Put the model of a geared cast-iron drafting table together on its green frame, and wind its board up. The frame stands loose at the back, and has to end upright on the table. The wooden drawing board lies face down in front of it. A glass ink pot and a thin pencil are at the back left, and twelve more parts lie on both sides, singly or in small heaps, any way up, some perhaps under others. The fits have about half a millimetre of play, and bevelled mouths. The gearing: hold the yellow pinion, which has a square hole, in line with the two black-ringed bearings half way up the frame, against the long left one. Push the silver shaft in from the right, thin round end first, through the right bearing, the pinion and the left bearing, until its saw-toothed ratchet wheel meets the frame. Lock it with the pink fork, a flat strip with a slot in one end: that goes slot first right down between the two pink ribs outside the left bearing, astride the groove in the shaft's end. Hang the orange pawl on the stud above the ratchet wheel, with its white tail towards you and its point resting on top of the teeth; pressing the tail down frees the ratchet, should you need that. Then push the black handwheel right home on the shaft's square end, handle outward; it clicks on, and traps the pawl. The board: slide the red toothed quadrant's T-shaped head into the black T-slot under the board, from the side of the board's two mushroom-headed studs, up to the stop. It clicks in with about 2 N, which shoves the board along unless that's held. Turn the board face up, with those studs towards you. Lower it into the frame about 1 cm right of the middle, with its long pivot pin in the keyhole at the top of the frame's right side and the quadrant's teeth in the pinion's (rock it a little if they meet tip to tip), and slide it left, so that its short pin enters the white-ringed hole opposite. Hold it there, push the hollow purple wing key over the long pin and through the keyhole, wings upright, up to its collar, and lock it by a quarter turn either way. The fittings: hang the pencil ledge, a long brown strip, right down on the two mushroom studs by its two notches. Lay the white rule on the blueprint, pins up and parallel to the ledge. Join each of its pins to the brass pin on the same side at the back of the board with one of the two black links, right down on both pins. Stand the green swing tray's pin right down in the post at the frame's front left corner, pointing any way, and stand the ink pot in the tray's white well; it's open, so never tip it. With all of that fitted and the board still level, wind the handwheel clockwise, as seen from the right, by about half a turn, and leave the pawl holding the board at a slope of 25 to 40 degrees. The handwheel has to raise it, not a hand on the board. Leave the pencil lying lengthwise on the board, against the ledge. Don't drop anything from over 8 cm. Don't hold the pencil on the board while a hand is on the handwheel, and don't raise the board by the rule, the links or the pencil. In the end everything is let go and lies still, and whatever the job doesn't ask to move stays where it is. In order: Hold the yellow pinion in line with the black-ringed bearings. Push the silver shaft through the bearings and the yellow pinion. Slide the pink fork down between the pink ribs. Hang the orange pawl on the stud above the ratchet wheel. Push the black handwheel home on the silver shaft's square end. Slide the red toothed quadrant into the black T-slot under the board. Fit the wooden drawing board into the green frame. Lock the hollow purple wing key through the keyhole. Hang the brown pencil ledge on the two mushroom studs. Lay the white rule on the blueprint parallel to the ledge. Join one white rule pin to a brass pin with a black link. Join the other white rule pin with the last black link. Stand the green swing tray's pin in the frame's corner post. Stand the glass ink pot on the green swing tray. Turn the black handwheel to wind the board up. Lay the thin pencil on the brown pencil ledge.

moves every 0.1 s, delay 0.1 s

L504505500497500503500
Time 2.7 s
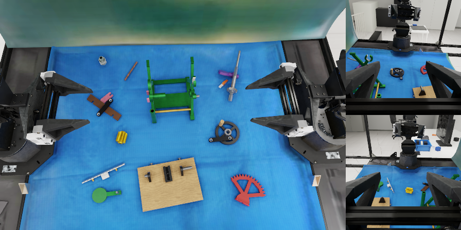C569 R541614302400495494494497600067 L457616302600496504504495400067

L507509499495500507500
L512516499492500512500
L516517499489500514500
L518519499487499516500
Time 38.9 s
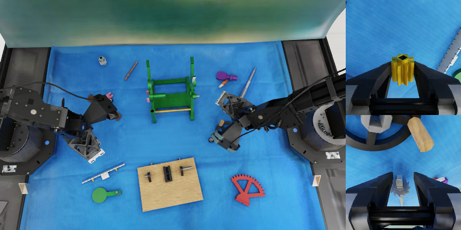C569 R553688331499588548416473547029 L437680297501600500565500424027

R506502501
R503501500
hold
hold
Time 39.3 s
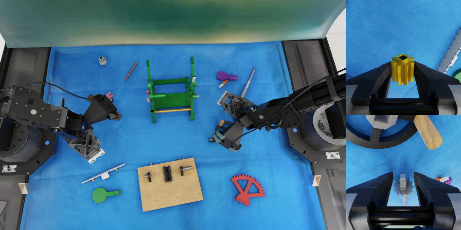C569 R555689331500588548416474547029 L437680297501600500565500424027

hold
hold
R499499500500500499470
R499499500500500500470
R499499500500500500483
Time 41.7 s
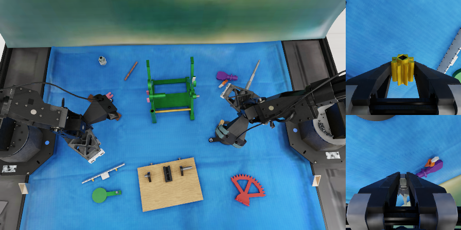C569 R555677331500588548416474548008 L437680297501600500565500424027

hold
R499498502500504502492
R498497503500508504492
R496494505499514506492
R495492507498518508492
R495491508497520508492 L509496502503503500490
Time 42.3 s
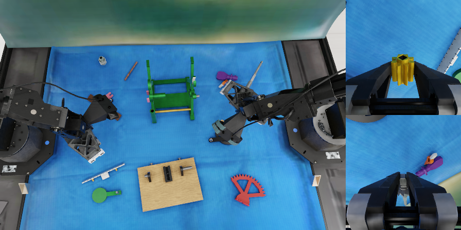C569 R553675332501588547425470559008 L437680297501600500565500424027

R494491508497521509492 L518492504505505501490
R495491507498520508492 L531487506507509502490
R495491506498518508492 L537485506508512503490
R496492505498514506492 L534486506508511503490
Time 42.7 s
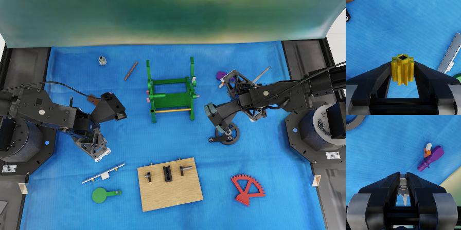C569 R552672334504590543444466576008 L445677300498600508559507419027

R496493506498514506492 L535486506509511503490
R496492506498515507492 L538485506510512503490
R496492506499515507492 L537485506509512503490
R495492505499515506492 L538485506510511502490
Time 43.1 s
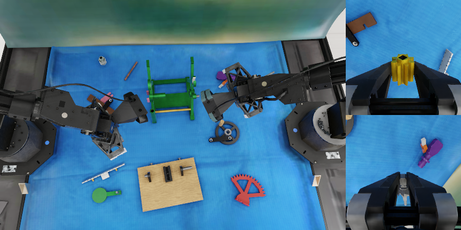C569 R551670336505592540460465585008 L457672303495598518548519414027

R495492505498515506492 L540483506511511502490
R496493506498514506492 L539484505511511502490
R496493506498514506492 L539483505511510503490
R495492506498515507492 L540482506512509503490
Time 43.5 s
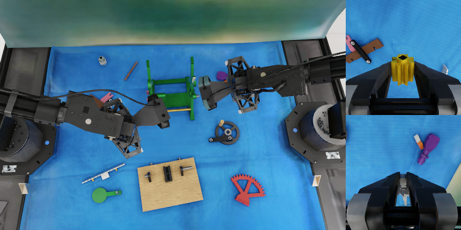C569 R549667338505593537477465591008 L469668306493595531537531412027

R496491506498514506492 L539482506512508502490
R496490507498515507492 L540483507513508502490
R495489507498516507492 L541484508514509502490
R495491506499515507492 L536486508513508501490
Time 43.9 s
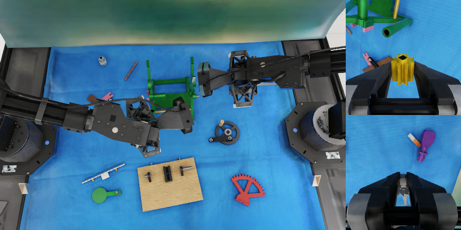C569 R548664340505594533496467594008 L482664310492589545527546415027

R495490506499515507492 L534490514513508501490
R495489507498516507492 L534494519514508502490
R496490507498514506492 L530495519512507502490
R496489507498514506492 L527498523512507502490
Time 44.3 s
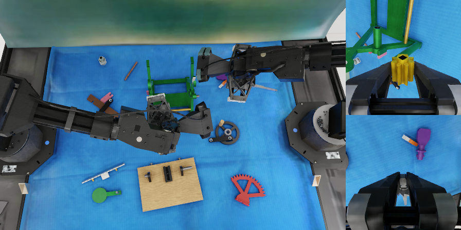C569 R547661342505595530515470594008 L493664316492581558516559421027

R495488507498516507492 L526500530513507502490
R495489507498514507492 L523500530511506502490
R497489507498516507492 L519499527509505501490
R498490507497518508492 L517497522508504501490
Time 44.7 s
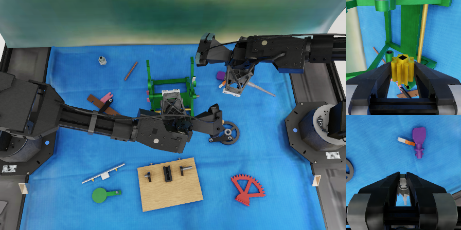C569 R545659344503596526533474591008 L499667325492573568506569428027

R500492505496521509492 L512495514506503499490
R503495504495521509492 L508492508503501498490
R505499501495521509492 L505490503
R507503499494521508492 L504490503
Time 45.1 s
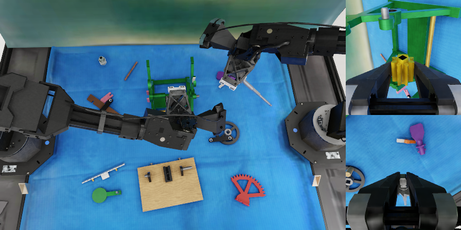C569 R546657345500598520557484581008 L501669328493570571503572430027

R510507497494521507492 L504490503
R511509496493521507492 L504490503
R511509496494521507492 L502491502
R511509495493522506492 L502493502
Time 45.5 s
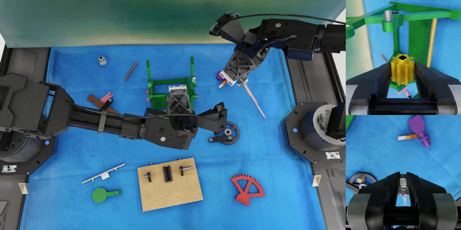C569 R549658344495599513576495564008 L502668328494569572504572431027

R511509495493521506492 L501493501
R510509495493521506492 L500495500
R509509496494522506492 L500495500
R509508495493522505492 L500496499
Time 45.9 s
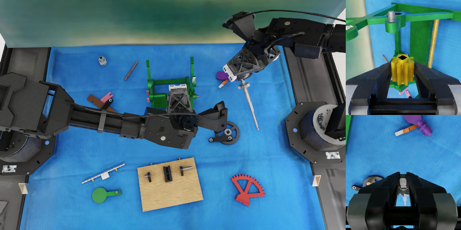C569 R551660344491599506590506542008 L502667328494569572504572431027

R509508495493521505492 L500498500
R509508495493521505492
R509509495493521505492
R509508495493521505492
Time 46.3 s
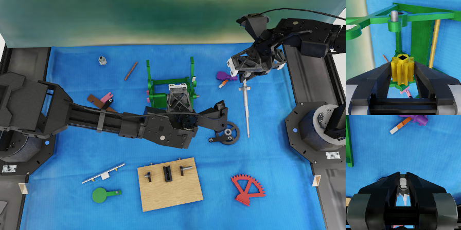C569 R554662343486599501598514517008 L502666328494569572504572431027

R509508496493522505492
R509509496493522505492
R509509496493522504492
R509509496493522504492
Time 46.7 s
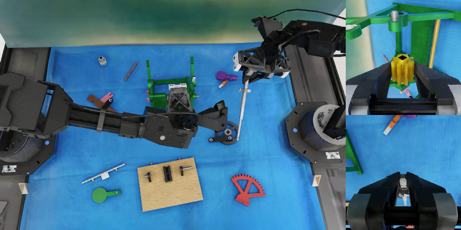C569 R556664342480598498597520490008 L502666328494569572504572431027

R509509496493522504492
R510509497493522504492
R510510497492521504492
R510510497492521504492
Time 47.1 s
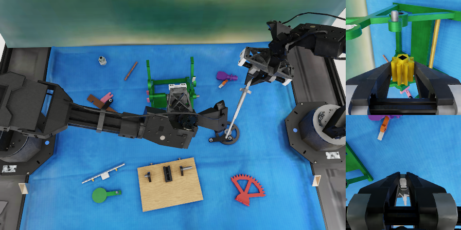C569 R559665342474596496590523463008 L502666328494569572504572431027

R510510497493522504492
R510510496493522504492
R510510497493522504492
R511511497492522503492
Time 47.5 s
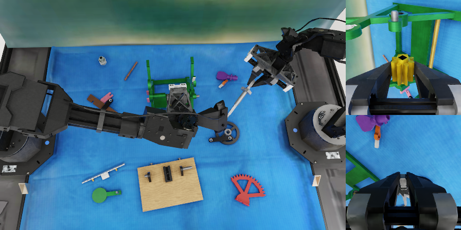C569 R562667342467594497576524440008 L502666328494569572504572431027

R511511497492522503492
R511511497492522503492
R511512497492522503492
R512512497492522503492
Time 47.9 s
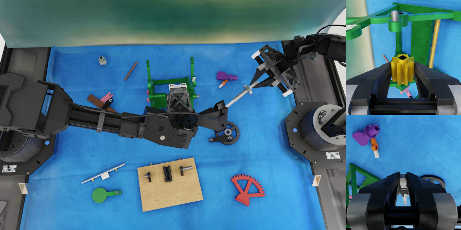C569 R565669343463593498556521420008 L502666328494569572504572431027

R511512497492523504492
R511511497493523504492
R511512496492522504492
R510512496492522503492
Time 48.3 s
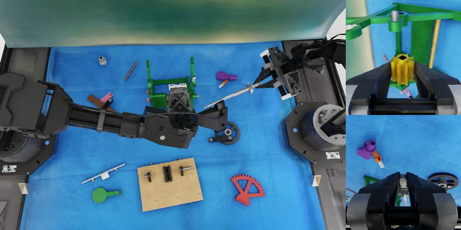C569 R568671343458591502532517407008 L502666328494569572505572431027

R503510494490519504492
R497507492489514504492
R494506491490510504492
R497507493492507502492
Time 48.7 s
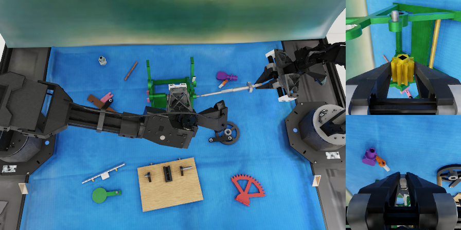C569 R567672343453588502514510401008 L502666328494569572505572431027

R497506493493505502492
R496506493493503502492
R494505492492503502492
R495506493493503501492
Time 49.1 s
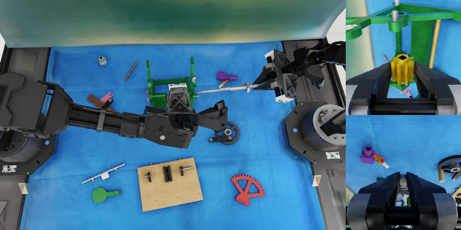C569 R566672341450587499509504401008 L502666328494569572505572431027

R497505495495502500492
R499504496497501500492
R499504497
R499504497
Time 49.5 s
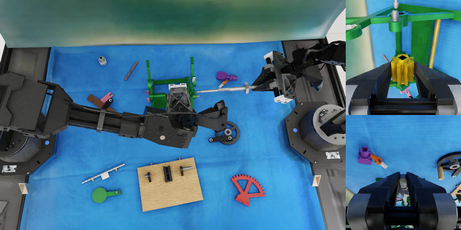C569 R565672341449586498507502400008 L502666328494569572505572431027

R499504496
R500503497
R500502498
R501502499
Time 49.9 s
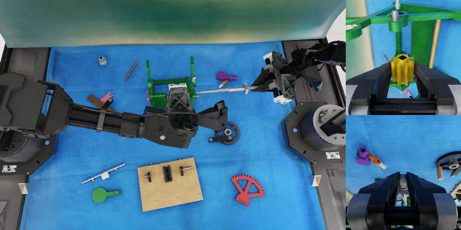C569 R565672341450586497508501400008 L502666328494569572505572431027

hold
hold
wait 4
R499500499 L499506507
R497500499 L498512515
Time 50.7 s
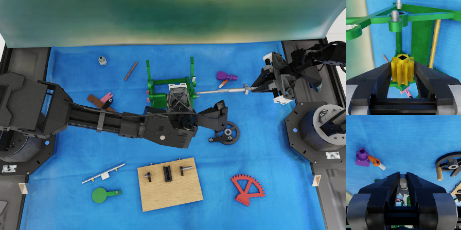C569 R565673340450586497507500400008 L502666329495569572505572431027

R497500499 L497518523
L495521526501499500490
R498500500 L493519520
R498501500499501500492 L491516512
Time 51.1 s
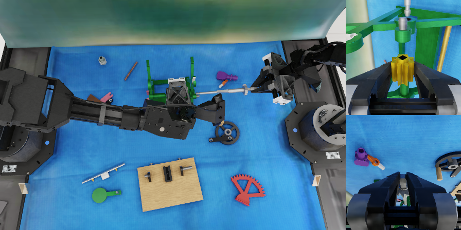C569 R564673340450587496508500400008 L502670336496569572506572431027

R497501499 L493512504
R497501499499501501492 L495508501
R496500499 L497505500
R497500499 L497504500
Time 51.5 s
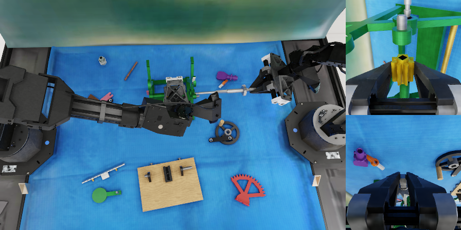C569 R563673340449586496506499400008 L500672337495569572505573431027

R497500499 L498504500
R496500499499501501492 L497504500
R493500500500501500492 L498503500
R490499501 L499502501
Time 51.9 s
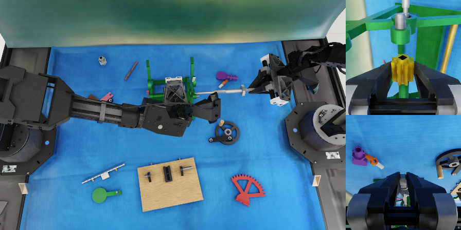C569 R562674339449586496505498400008 L500673337495569572505573431027

R486498501501499500492 L499502500
R483497503
R487496504
R488496504502498500492
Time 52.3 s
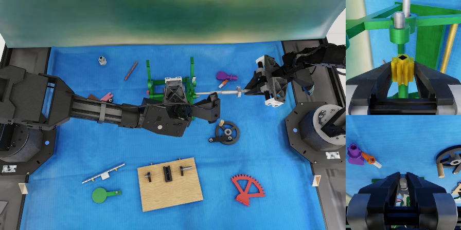C569 R559674339450586495506498400008 L500673337495569572505573432027

R488495504
R487495504502498501492
R490495503
R490495503
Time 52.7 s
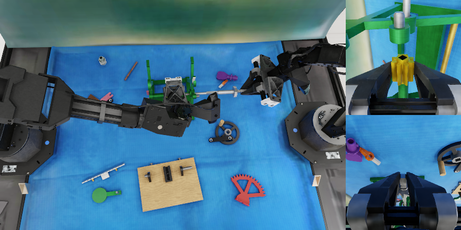C569 R556674339450587495507498400008 L500673337495569572505573431027

R489495504502499501492
R488495504
R489495504
R492495504
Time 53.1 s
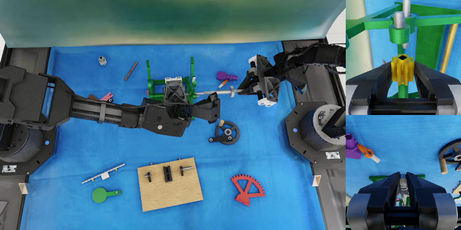C569 R554674339450587495507499400008 L500673337495569572505573431027

R495495504
R496495503
R496495503
R496495503
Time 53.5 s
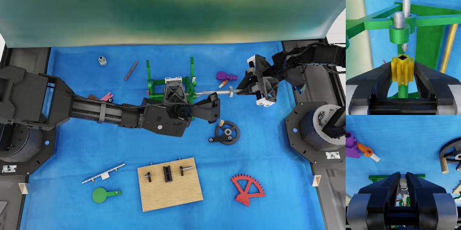C569 R553674339450587495507499400008 L500673337495569572505573431027

R497496503
R498497502
R499498501
hold
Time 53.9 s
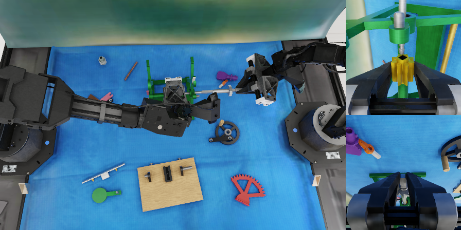C569 R552673339450586496508500400008 L500673337495569572505573431027

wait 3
R499501499501500499492
R498501498 L500500500
R498501498
hold
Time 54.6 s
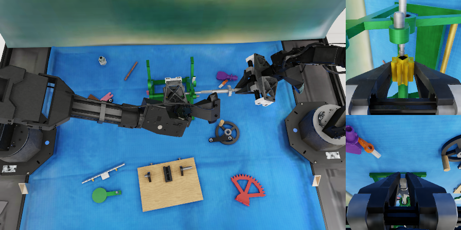C569 R552673339450587497508501400008 L500673337495569572505573431027

R499502499
R499503499500501499492
R499503499
R499503498499501500492
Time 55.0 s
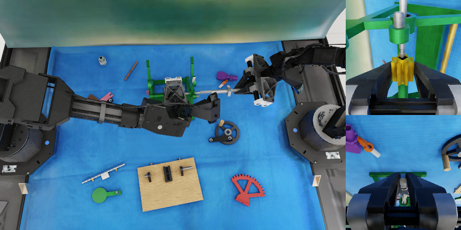C569 R551673339450587498507501400008 L500673337495569572505573431027

R498503499
R498503498
R498503498
R498502498499501500492
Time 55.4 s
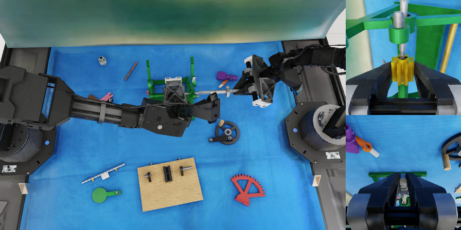C569 R550673338450586498506501400008 L500673337495569572505573431027

R496502499
R495501500
R491501500499499499492
R488500502
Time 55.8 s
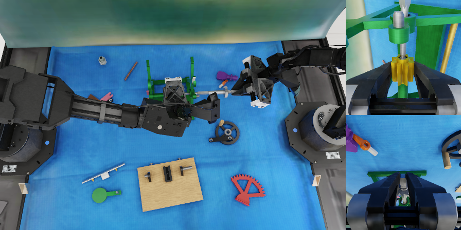C569 R548673338450586497506500400008 L500673337495569572505573431027

R487500502500498498492
R487499502
R491500501
R492500501
